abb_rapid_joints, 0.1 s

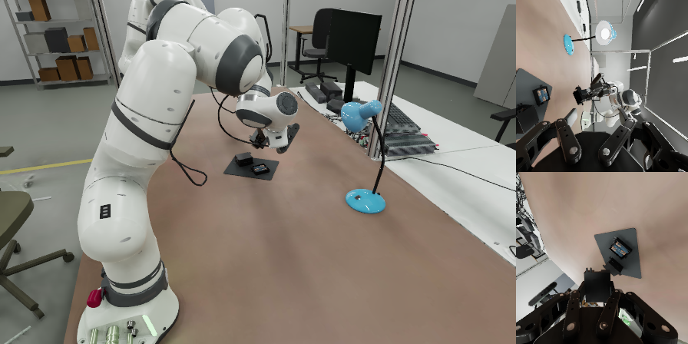R joints 4 29 45 -117 65 162 21, 445 16 168, -1 75 -66, -67 -50 -55, 53. L joints 22 17 -33 -135 -93 103 61, 461 188 259, 1 -100 0, -1 0 100, 88. Camera 125 -1041 694, 24 82 -53, 96 -28 0
T_ROB_R: MoveAbsJ [4.0,29.0,45.0,-117.4,64.8,162.2,21.0], vmax, fine, tool0;
T_ROB_R: g_MoveTo 52.5;
T_ROB_L: MoveAbsJ [22.1,17.2,-32.8,-135.4,-92.7,103.4,60.9], vmax, fine, tool0;
T_ROB_L: g_MoveTo 88.1;

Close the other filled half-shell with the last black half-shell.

T_ROB_R: MoveAbsJ [21.4,27.5,28.1,-115.1,36.1,160.6,38.2], vmax, fine, tool0;
T_ROB_R: g_MoveTo 12.3;
T_ROB_L: g_MoveTo 88.2;
